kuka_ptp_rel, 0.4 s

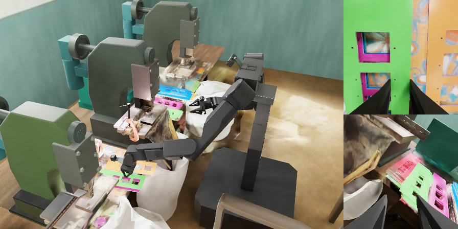R joints 9 21 33 -118 15 -5 30, 345 -78 144, 90 35 -28, 44 -78 44, 45. L joints 39 -42 -30 45 51 -3 -64, 505 519 32, 23 4 -97, 18 -98 0, 27. Camera -181 1524 1246, 32 -76 -56, -92 -38 0

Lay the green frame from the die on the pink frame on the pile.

R: PTP_REL {A1 -0.01, A2 -0.06, A3 0.02, A4 -0.03, A5 0.03, A6 0.03, A7 0.24}
R: GRIP(45.7)
L: PTP_REL {A1 2.17, A2 1.59, A3 -1.13, A4 -3.97, A5 -1.21, A6 -1.17, A7 0.90}
L: GRIP(0.0)
